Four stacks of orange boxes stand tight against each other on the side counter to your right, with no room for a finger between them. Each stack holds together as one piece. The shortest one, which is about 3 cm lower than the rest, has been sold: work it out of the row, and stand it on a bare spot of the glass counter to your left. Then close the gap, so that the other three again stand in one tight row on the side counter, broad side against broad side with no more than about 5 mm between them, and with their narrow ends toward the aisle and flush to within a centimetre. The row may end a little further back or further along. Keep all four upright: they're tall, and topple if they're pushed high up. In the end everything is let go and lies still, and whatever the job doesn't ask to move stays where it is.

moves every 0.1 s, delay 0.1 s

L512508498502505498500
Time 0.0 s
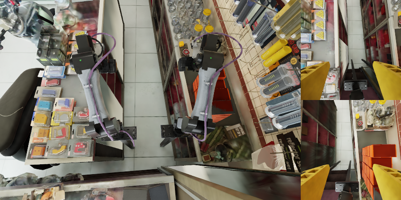C570 R557673359497588548600501505093 L447672355500588547600498503093

L525517496505510496500
L534521495507514495500
L541514497512517494494
L541509501516517493494
L540510502516517493500
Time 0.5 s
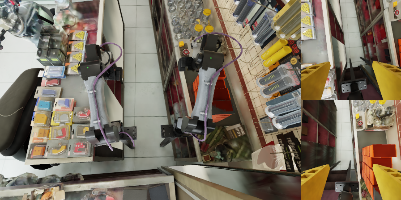C570 R557673359497588548600501505093 L456683351509588546599494492089

L541511503516518492500
L542510504516518492500
L542509504516518492500
L543509504516518492494
L543509504516518491494
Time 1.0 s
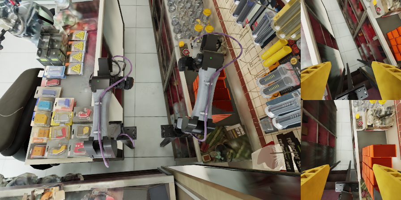C570 R557673359497588548600501505093 L470694348526582551595488471086

L542508503515517491500
L542508503515517490500
L543507503516517490500
L542506503515516489500
L543505503515515489494
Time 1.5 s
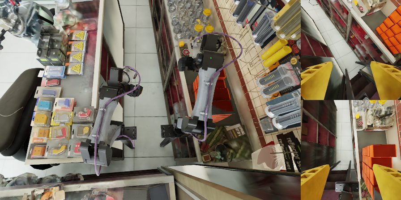C570 R557673359497588548600501505093 L485705345543575551585485450082

L543504503516515488494
L541503502515515488500
L541502503515515487500
L543501503515515487500
L539499503514514488500
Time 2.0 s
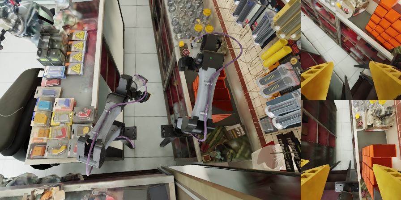C570 R557673359497588548600501505093 L498714343558566548573484433076

L540501503513514488495
L541502503514515488495
L533497503512512489500
L534497502512512488500
L538496502513513487500
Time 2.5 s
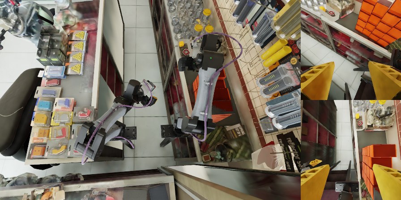C570 R557673359497588548600501505093 L510723341570558542560485421072

L543503498513516487500
L543504497513516487500
L542499500515516486494
L543494501516516485494
L543494500516516485495
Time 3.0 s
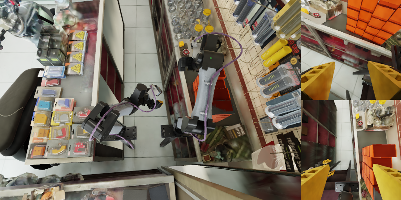C570 R557673359497588548600501505093 L523733339579552532545485412068

L544495497517517484500
L546496495517518484500
L548494495517518484500
L543485499517515484500
L546480500517513483500
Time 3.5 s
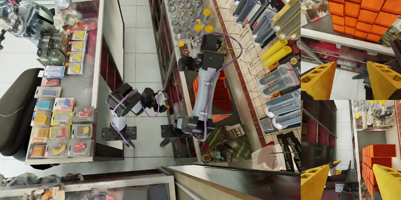C570 R557673359497588548600501505093 L536744335588544519527488405065

L548482496515512484500
L549489492512512486500
L538489494509509488500
L531488496508506489500
L528487497506504490500
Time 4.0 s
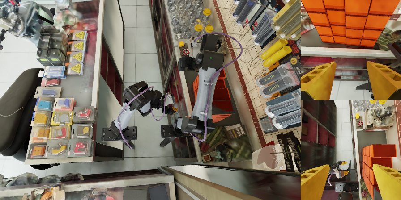C570 R557673359497588548600501505093 L550745332594533511513496401065

L528489495505503491500
L525491496503502493500
L520492499503501493500
L517492501502500494500
L515493502502500494500
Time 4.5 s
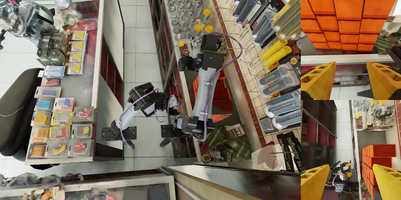C570 R557673359497588548600501505093 L558745329596528507508498400065

L515493501502500495500
L515493500502500495500
L515494500502500495500
L512494500501500495500
L509494502501499495500
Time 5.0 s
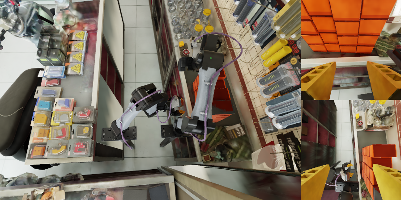C570 R557673359497588548600501505093 L562745328596527506507498400065

L507492503501499495500
L507492503502499495500
L507492502502500496500
L507492502502500496500
L507492502502500496500
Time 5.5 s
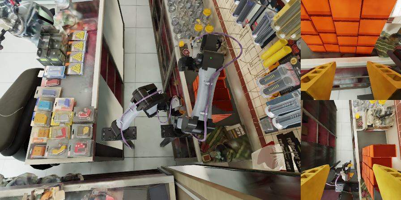C570 R557673359497588548600501505093 L562745328596526506507498400065

L507493502502500496500
L507492502502500496500
L507492502502500496500
L506493502502500496500
L506493502502500496500
L506493502502500496500
L506493502502500496500
L506493502502500496500
L506493502501500496500
L504495501
L502497501
hold
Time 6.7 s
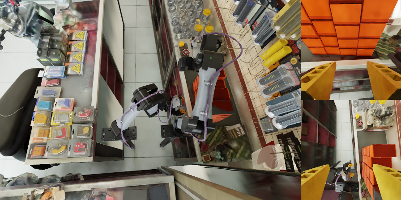C570 R557673359497588548600501505093 L563744329597523506507499400065

hold
hold
L515501497500500498500
L529503492500500497500
L530503491500500496500
L532502491500499496500
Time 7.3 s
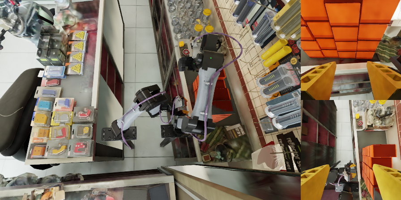C570 R557673359497588548600501505093 L569744327598521505505499400065

L533502494500498495500
L529501498500498496500
L530499495500499496500
L529497495500499496500
L522498498500499497500
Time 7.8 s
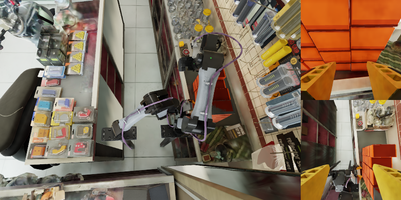C570 R557673359497588548600501505093 L582745323599514503503500400065

L520499498500499498500
L518499498500500499500
L518499498
L521499497
L520501496499500499500
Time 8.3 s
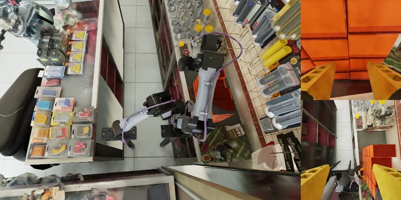C570 R557673359497588548600501505093 L589743322600509503503501400065

L521501496
L516502497
L513502497
L512503497499500501500
L514503497
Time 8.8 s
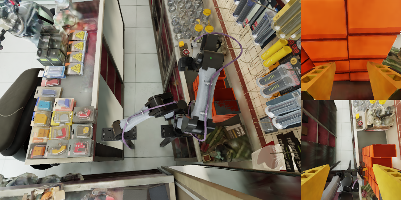C570 R557673359497588548600501505093 L594743322600507503503501400065

L515503496499500500500
L515503496
L513504496
L510504497
L507504497
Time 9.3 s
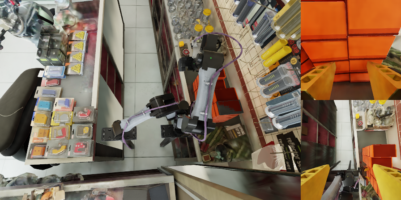C570 R557673359497588548600501505093 L598743322600504503503501400065

L506505497
L506505497
L505505497
L505505497
L505505497
L505505497
L505505497
L505505497
L504505497
L504505497
L489501499499501504500
L475497501499501505500
L464495502499502507500
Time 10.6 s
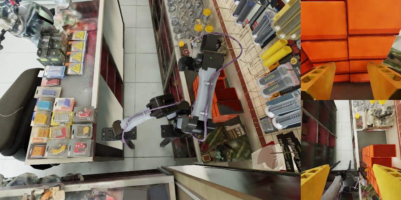C570 R557673359497588548600501505093 L597744321600506504504500400065

L459484510500501505500
L461470519502500502500
L462468523502500501500
L469473528502502500511
L477479532502504500511
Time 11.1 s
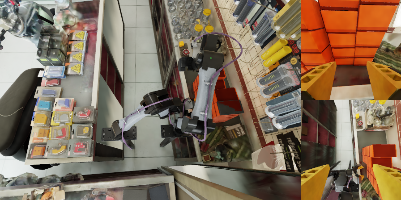C570 R557673359497588548600501505093 L583741326599513506506497400067

L483485533502504500506
L488485535502505500513
L493480536503506498512
L495479534503507497507
L502485529502506498506
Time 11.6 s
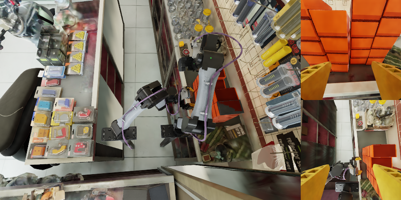C570 R557673359497588548600501505093 L578737342599510506506498400087

L509492524501506500506
L517501512500505502500
L519512504498504504500
L519520497497504506500
L521519495497503506500
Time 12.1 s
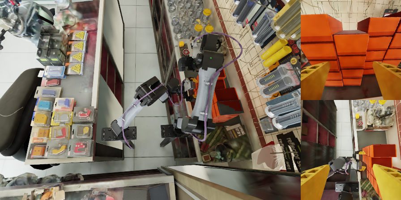C570 R557673359497588548600501505093 L584730352600503504504501400092

L515515494497503506500
L515512495498502505500
L515512495498502505500
L516511495498502504500
L513511494498502505500
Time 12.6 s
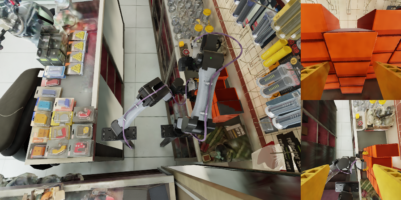C570 R557673359497588548600501505093 L591731352600504502502501400092

L510512494498502505500
L510512495498502505500
L511512495498502504500
L511513495498501504500
L511513495498501504500
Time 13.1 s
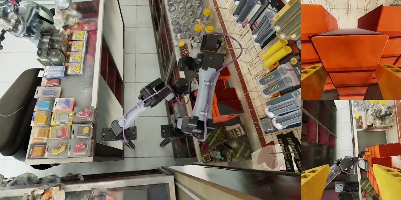C570 R557673359497588548600501505093 L595731352600504502501501400092

L509512495498501505500
L506512495498502505500
L503513495498502505500
L502513495498502505500
L502512495498501505500
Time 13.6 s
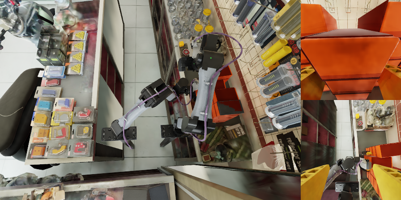C570 R557673359497588548600501505093 L597731352600505502502501400092

L502512495498501505500
L502513495498502505500
L502512495498502505500
L502512494498502505500
L502512495498502505500
L502513495498502505500
L502513495498502505500
L502512495498501504500
L502512495498501504500
L502512495498501504500
L502512495498502504500
L502512495498502504500
L502512494498502504500
L502512495498502504500
L502512495498502504500
L502512495498501504500
L502512495498501504500
L502512495498501504500
L502512494498502504500
L502512494498502504500
L502512494498502505500
L500507497498499505460
L498501500498496505460
L497501499498496505460
L497501498498497505460
L497501499498498505460
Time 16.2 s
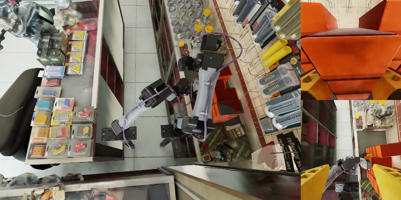C570 R557673359497588548600501505093 L597731352600505503503501400062

L496501499498498505460
L498489499500498501460
L499477500503498497490
L500465500505498494490
L500454501507499491490
L495452501507499496490
L491450501507499501490
L477451500507499501490
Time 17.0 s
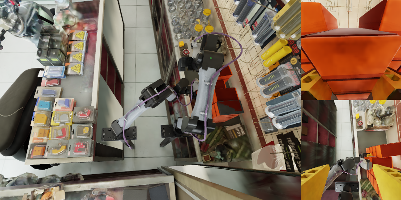C570 R557673359497588548600501505093 L597731352600506504504501400061

L465452500508499499490
R510508508497500497500 L458454499509501495490
R519517516494501493500 L456454499509503492490
R528525523492501490500 L455454499510503490490
R526520520494501490500 L467453500511503489490
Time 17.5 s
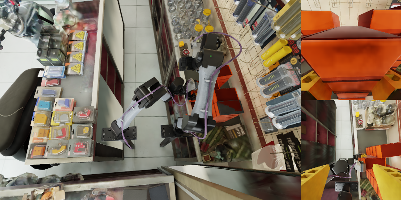C570 R558676361498590544600500505093 L585730350599516506506500400062

R529518522496501488494 L468451502512506489490
R531518523496500487494 L468450503513510488490
R536523527494501486500 L461449503514512488490
R531519522495501488500 L468449502514511488490
R532517523495501487500 L470450502515513489490
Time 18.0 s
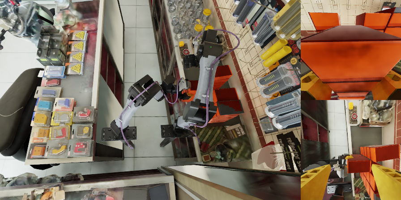C570 R567685368508594534599490505088 L572731351599515500500499400062

R533515524495501486500 L472451500516516489490
R538519527494501485500 L468451499517518489490
R532513524496501487500 L474451499516516489490
R533511523497501487493 L471451498516516489490
R535509525497501486493 L468450496516518490490
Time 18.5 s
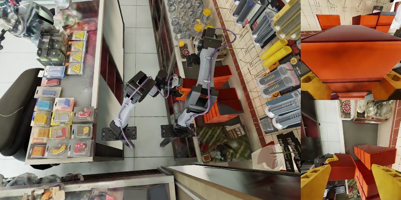C570 R575695375518596524598480506086 L563731354598514489489500401063

R540513529496501484500 L463450495516520490490
R534511523496501487500 L470450494515518489490
R534514522495501487500 L468443496516511488490
R535513523495501486500 L466436497516505488490
R539516527494501484500 L459430498517500488490
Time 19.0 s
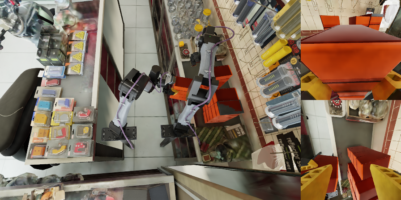C570 R585702383529594517595470508081 L552730356597515482482499402063

R532513520495501487500 L468432498518502487490
R524506512497501490500 L480436496519505487490
R525508510496502490495 L479438496519503488490
R531515515494502488495 L470436496518500488490
R536527518491503486500 L461431498519497488490
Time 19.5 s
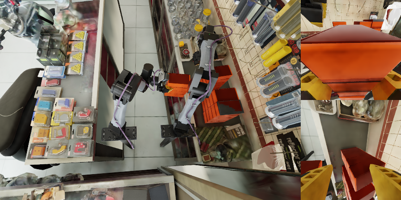C570 R592708389538592511592461510078 L542725358599515491491499400063

R530524512492502489500 L468433502520498488490
R522513506494502491500 L480437501522501488490
R522511505495502491500 L479439499522501489490
R525519506493504489500 L470440499520498491490
R528535505489505489500 L461437501520495491490
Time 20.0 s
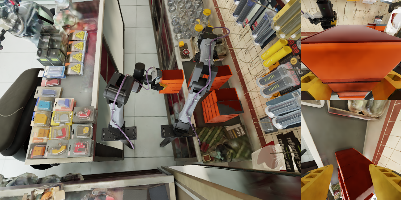C570 R598717393545589502588455512077 L531720362599513502502498400063

R524532502489504491500 L466438504521496491490
R523532499490505491500 L466441504521496492490
R523528498491506490500 L466445502520496494490
R524532499490507489500 L461446502520494495490
R521527498492507491500 L469447500520497495490
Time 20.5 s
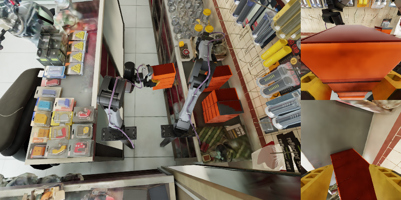C570 R603731394551586489586451516077 L518714367598512518518500402063

R518530494491507492500 L467448501520496496490
R516529492490508492500 L467451500518496497490
R516532492489509492500 L461452501518494498490
R513526489490507493500 L469454498518497498490
R510521479488507495500 L469454498518497499490
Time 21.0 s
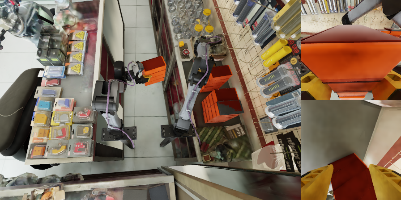C570 R607745396554582481584448514077 L503710373593511534534502406063

R510513474488506495500 L468455496518497500490
R511514471487507495500 L462454497517495500490
R510514473487506496500 L471454495519497500490
R509513468487505497500 L469454494519497501490
R508508466487504497500 L469455493519496502490
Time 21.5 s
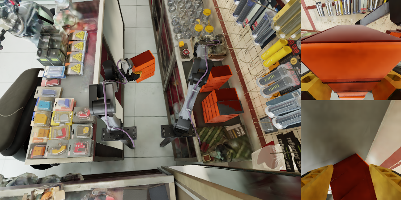C570 R608750393555580474584447512077 L488707378587511548548501413063

R508504463487503497500 L463453493518495503490
R509497472491503496500 L471454492519497503490
R509491472493503496500 L470455491519497504490
R510485472494503495500 L470455490519497504490
R510483467494503496500 L465454490519495505490
